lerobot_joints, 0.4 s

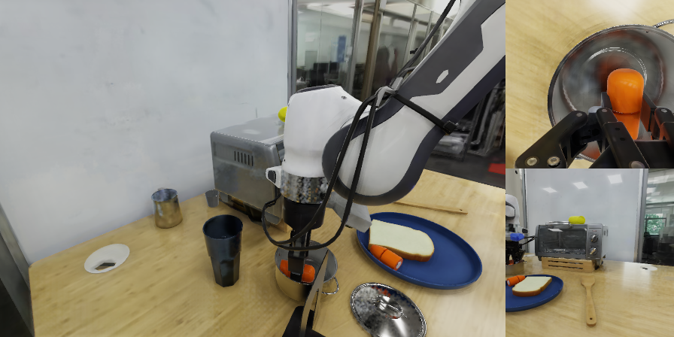R joints 14 20 9 -128 2 148 -9, 502 223 31, -3 7 -100, -47 88 7, 32. Camera 299 535 415, 66 -63 -41, -69 -72 -2
{"j1.pos": 13.8, "j2.pos": 19.8, "j3.pos": 8.8, "j4.pos": -127.8, "j5.pos": 1.9, "j6.pos": 148.2, "j7.pos": -8.9, "grip.pos": 36}

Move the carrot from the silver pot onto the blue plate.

{"j1.pos": 10.8, "j2.pos": 7.8, "j3.pos": 8.6, "j4.pos": -131.0, "j5.pos": 4.4, "j6.pos": 138.8, "j7.pos": -13.4, "grip.pos": 0}
